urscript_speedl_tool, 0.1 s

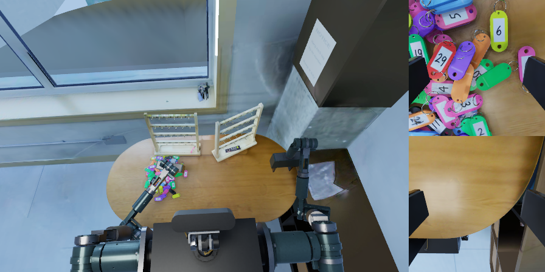R 389 1208 541, 1 100 2, 100 -1 7, 80. L -218 1359 612, 5 95 30, 98 0 -17, 80. Camera 1415, -2 85 53, 100 2 0

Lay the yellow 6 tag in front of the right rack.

speedl(in_tool([0.000, 0.000, 0.000, 0.00, 0.00, 0.00]), a=5) # right
rq_move(3) # right
speedl(in_tool([0.078, 0.043, 0.103, 0.04, -0.22, -0.15]), a=5) # left
rq_move(0) # left
